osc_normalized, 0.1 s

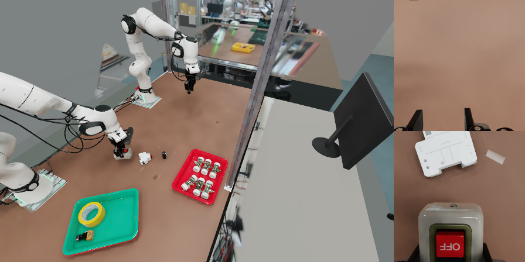R 310 -142 102, 2 -2 -100, 49 -87 2, 58. L 521 413 307, -1 0 -100, -1 -100 0, 46. Camera 1007 -563 968, -29 65 -70, 91 42 2

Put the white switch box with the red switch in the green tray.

[0.044, -0.060, 0.026, 0.000, -0.003, 0.009, 0.60, 0.000, 0.000, 0.000, 0.000, 0.000, 0.000, -0.04]
